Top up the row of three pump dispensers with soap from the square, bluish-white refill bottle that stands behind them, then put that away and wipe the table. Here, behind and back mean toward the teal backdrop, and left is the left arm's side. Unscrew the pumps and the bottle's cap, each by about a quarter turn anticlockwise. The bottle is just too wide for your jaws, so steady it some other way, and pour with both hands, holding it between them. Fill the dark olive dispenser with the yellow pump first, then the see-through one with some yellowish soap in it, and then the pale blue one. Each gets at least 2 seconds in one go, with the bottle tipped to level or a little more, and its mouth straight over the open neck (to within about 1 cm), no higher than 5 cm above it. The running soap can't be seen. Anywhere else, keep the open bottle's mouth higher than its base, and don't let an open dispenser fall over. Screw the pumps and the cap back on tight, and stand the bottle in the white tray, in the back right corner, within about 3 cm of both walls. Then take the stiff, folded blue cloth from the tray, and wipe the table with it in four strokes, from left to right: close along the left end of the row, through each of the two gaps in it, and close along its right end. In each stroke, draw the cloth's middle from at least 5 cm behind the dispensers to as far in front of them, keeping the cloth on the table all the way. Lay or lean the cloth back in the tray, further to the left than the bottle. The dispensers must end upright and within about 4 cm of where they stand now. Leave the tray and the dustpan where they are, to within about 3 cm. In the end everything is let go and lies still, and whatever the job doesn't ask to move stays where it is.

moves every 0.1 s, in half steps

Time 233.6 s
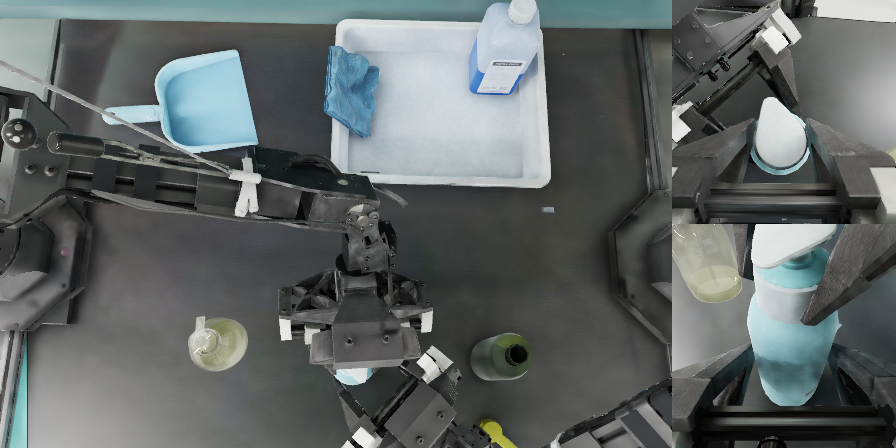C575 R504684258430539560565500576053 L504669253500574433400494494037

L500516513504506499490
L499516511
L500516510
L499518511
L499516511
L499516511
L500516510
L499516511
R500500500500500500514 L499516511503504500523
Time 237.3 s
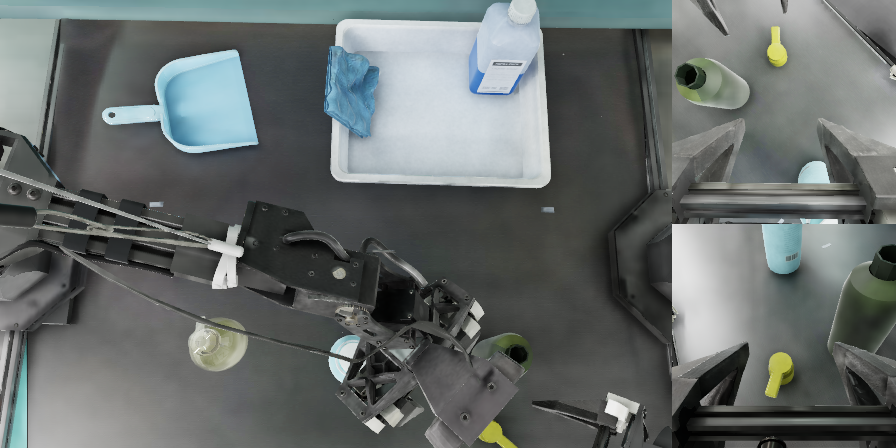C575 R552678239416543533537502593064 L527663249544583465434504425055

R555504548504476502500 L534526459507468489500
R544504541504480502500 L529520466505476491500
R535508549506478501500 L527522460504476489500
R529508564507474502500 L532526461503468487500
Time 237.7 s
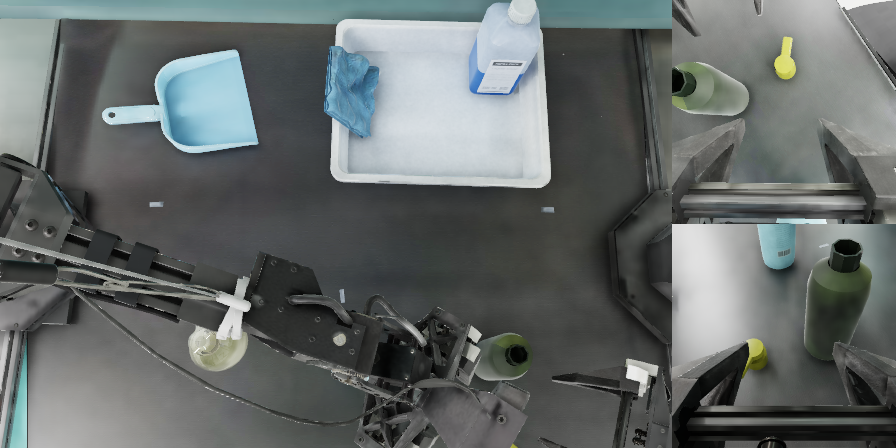C575 R559678246412541522525503597064 L531670244552582477450507413055

R508508579508470504500 L534538457503464485495
R489508581510468502500 L530542452502466483495
R487508560508480501500 L530538458499466480500
R494508536507494499500 L528540464499466480500
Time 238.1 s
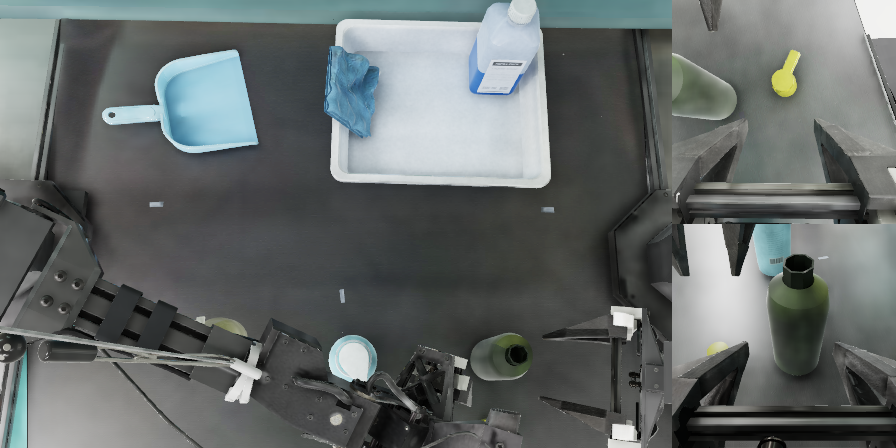C575 R557678256408539509510501599064 L535680238561578491476508403050

R501508517507498499500 L530538473498466478500
R503510513507498499500 L528536477498470478500
R501510514 L520518484500482482500
R503510513 L517514486499486483500
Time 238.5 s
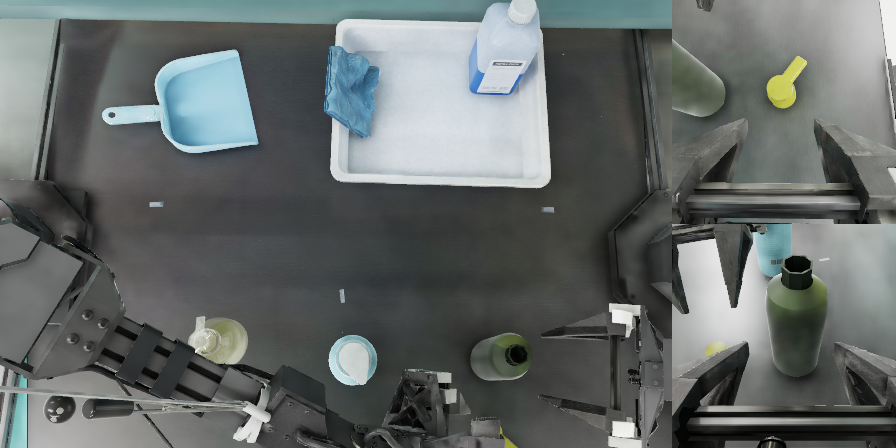C575 R557678256408538508509501600064 L538688235568573503496507400050

R500508510 L520510489496484483500
R501506507 L518512490496484483500
R499504506 L514504489499492486500
R501502504 L511498488500496487500
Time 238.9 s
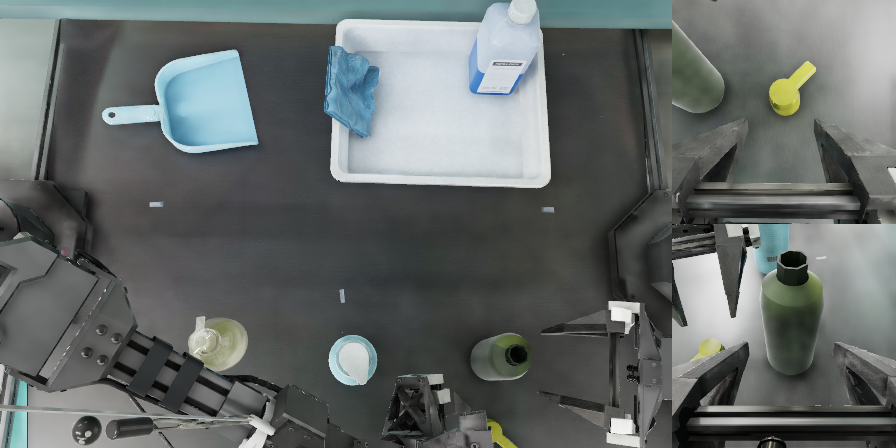C575 R558679257408539508509499600064 L540692236573568508508504400050

L511498491499494486500
L512500490497492487500
L512502493497494487500
L511502491497494487500
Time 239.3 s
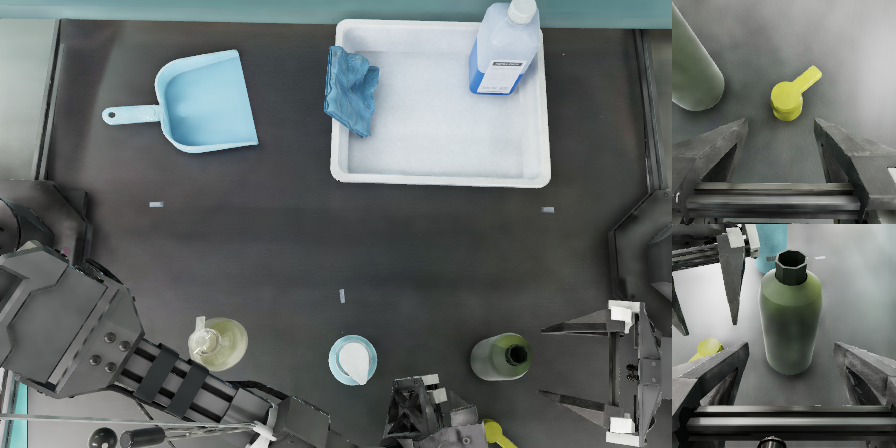C575 R558679258408539509509498600064 L542694236576564512515500401050

L511496491498496488500
L505494488501500492500
L505490491503502495500
L503488487503504495500
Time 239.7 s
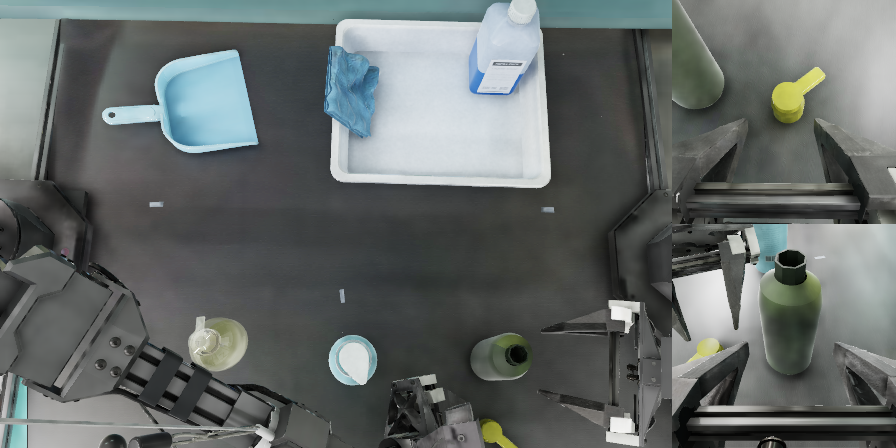C575 R558679258408539509509498600064 L542695237577563513518499402050

L504484489502504496500
L504484489
L504486489
L504486489
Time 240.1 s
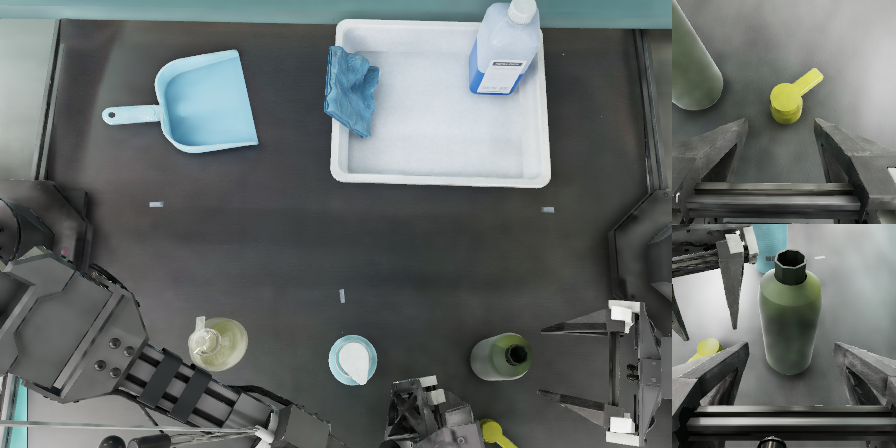C575 R558679258408539509509498600064 L543695236577562513517499402050

L504490492
L502492496
L503494500
L501496502
L501496502
hold
hold
L501496502
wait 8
L500496500
hold
R481510502 L514508501499504498500
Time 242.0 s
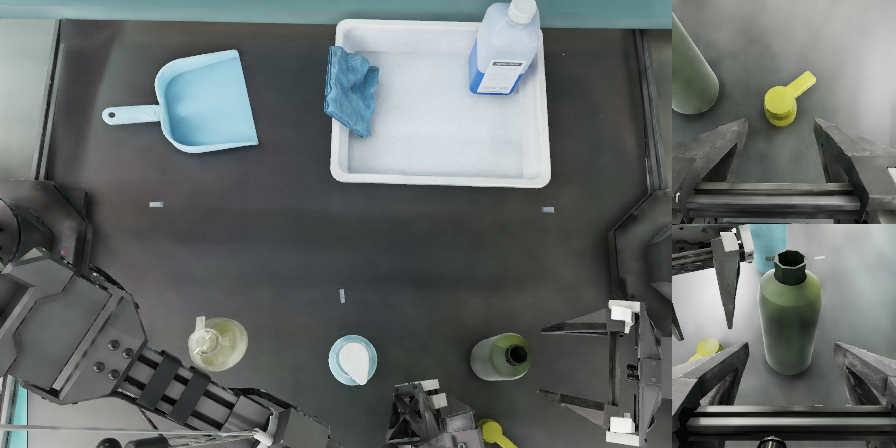C575 R557679258408539508509499600064 L543694235578561512516499401050

R467516504499500498500 L525514503500508497500
R467518507 L526520507502508499500
R470516504 L523532515501506502500
R473512499 L519532513501506502500
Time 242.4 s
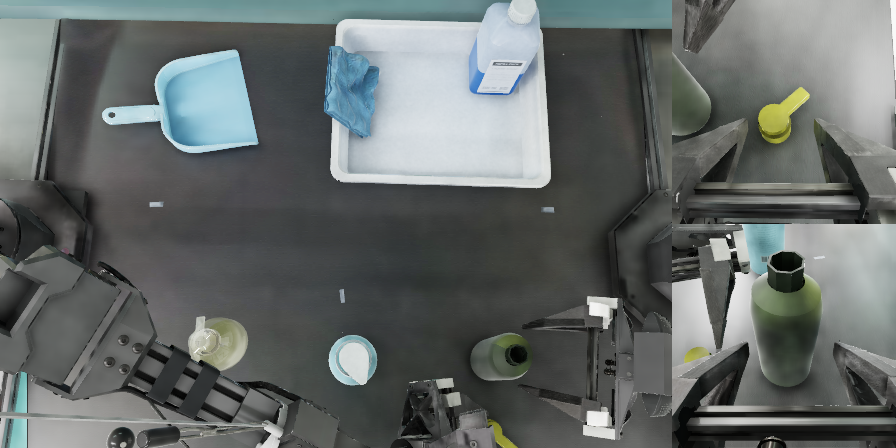C575 R553682259409539509509498600064 L547694235580560508510499401050

R475510497 L516532510
R478508495 L514532507503504503500
R478506495 L511530507
R481504495 L508528506
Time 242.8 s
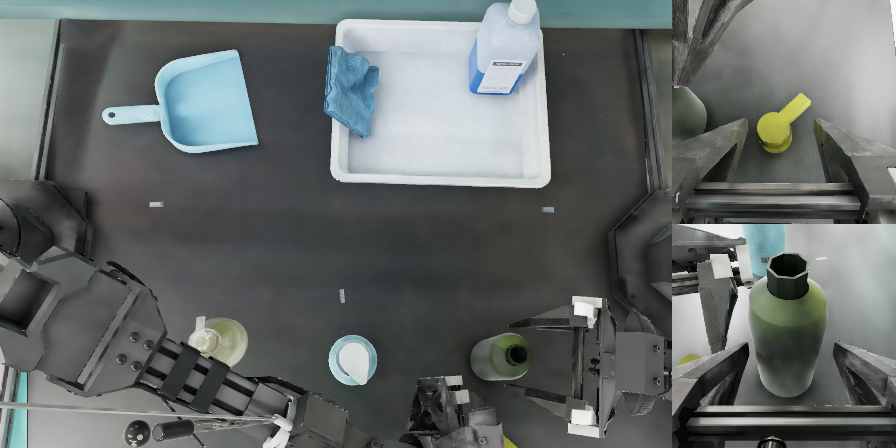C575 R549684259409540509509498600064 L549695235580560506508499400050

R482504497 L509528508
R482504497 L511528507
R485504497 L508530506
R489500496 L504526507
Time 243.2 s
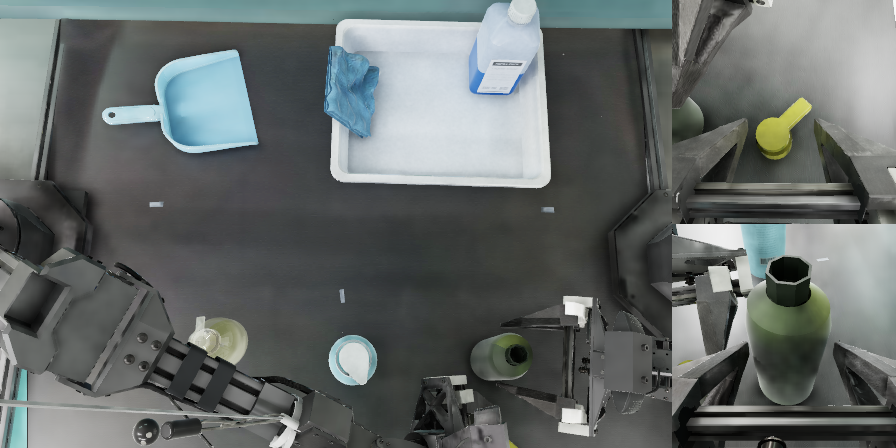C575 R547685260409540509509498600064 L551697235580560506508499400050

R493498495 L502522506
R495500497 L501520507
R495498497 L501522507
R495498497 L501522507
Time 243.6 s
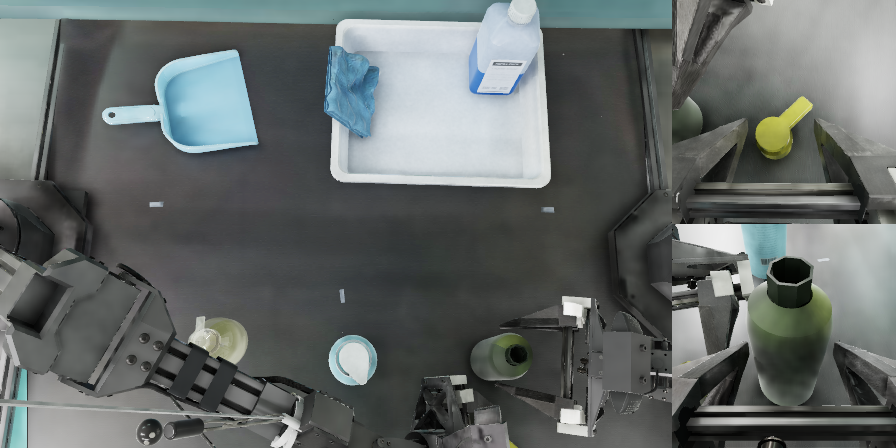C575 R547685259409540509509498600064 L551698235580560506508499400050

R496498495 L499516506
R497498497498502501472 L500510503498500501462
R500500500498502501472 L503504503498500501462
R500500500498502501484 L500504500500500500476
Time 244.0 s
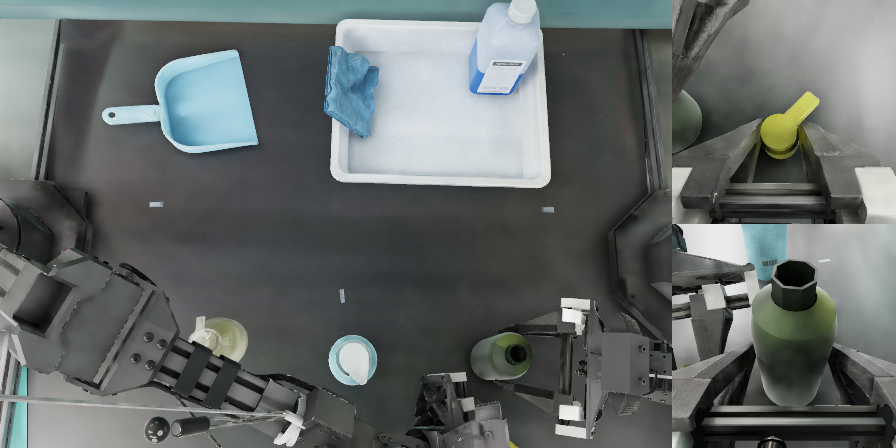C575 R547685259408539509509499600052 L551699236579561506508499400025

R500500500500500500485 L500502500500500500488
R500500500500500500485 L500500500500500500488
L499500498500500500488
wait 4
L497474500
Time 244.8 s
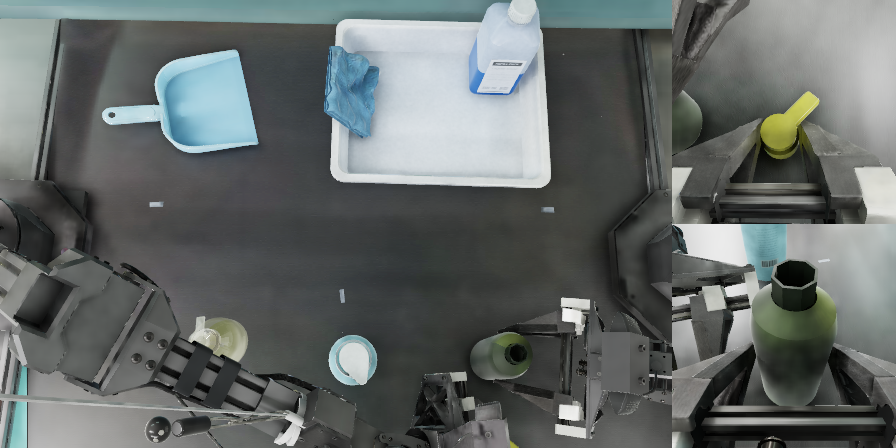C575 R547685259408539509510499600052 L551699236579561506508500400025

L497446500500498500490
L493410501498486501490
L491374502497476500490
L492350506496468498490
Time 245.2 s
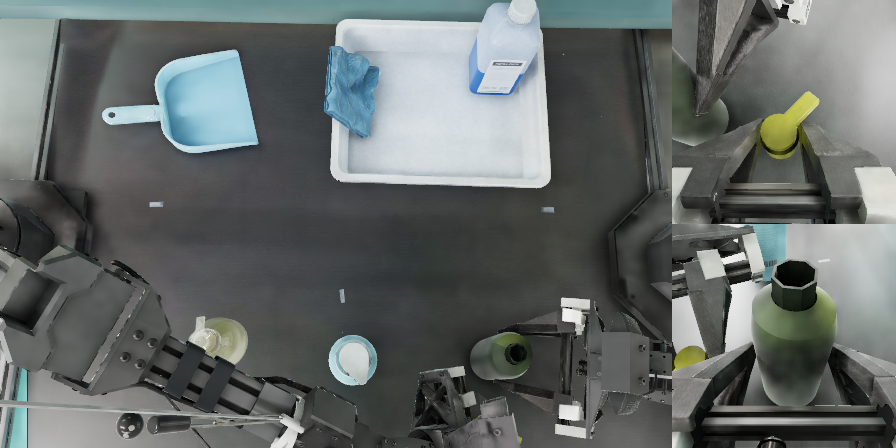C575 R547685259408539509510499600052 L549691239576564516519502402025

L493346514496464498490
L498356533497462497490
L504362549499462496490
L507378569498460494490
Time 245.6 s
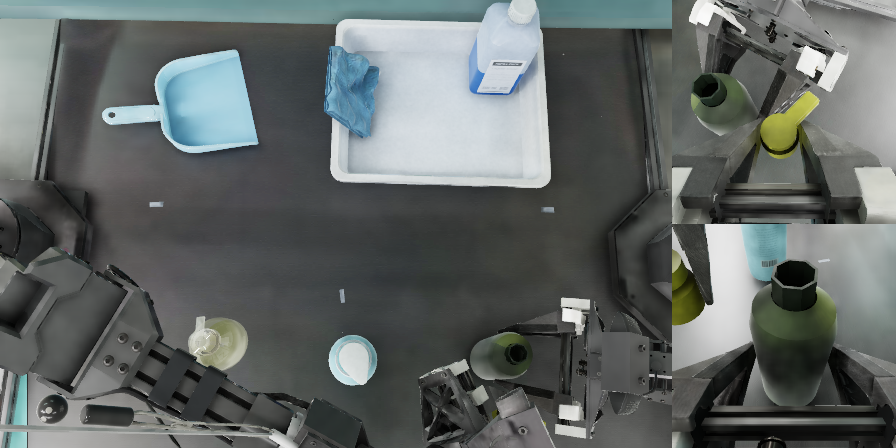C575 R547685259408539509510499600052 L549669245570563532541501409025

L508398579499460496490
L512444581502464496490
L510476566503472497490
L511492548503480497490
